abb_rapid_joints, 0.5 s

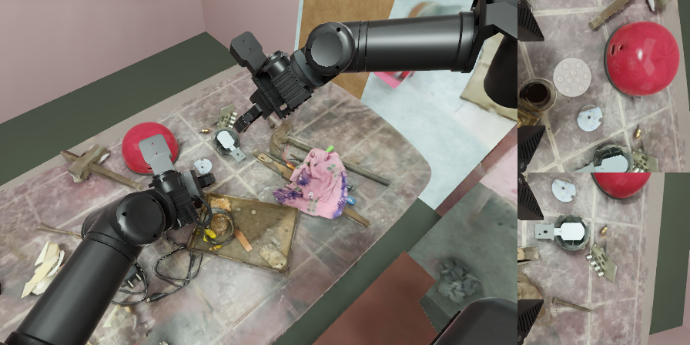R joints -113 -47 120 -85 -136 36 -42, 624 -288 159, 49 -9 -87, 1 -99 11, 92. L joints -83 17 -91 -71 123 33 49, 612 -50 73, 49 -18 -85, -26 -96 5, 97. Camera 181 73 752, 43 -36 -83, -64 -77 0
T_ROB_R: MoveAbsJ [-112.6,-47.3,120.2,-84.6,-136.4,35.7,-42.3], vmax, fine, tool0;
T_ROB_R: g_MoveTo 91.7;
T_ROB_L: MoveAbsJ [-82.8,16.6,-91.1,-70.9,122.8,32.8,49.1], vmax, fine, tool0;
T_ROB_L: g_MoveTo 97.2;

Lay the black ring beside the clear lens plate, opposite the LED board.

T_ROB_R: g_MoveTo 91.5;
T_ROB_L: MoveAbsJ [-78.2,16.2,-87.1,-81.0,131.4,31.0,69.0], vmax, fine, tool0;
T_ROB_L: g_MoveTo 96.9;
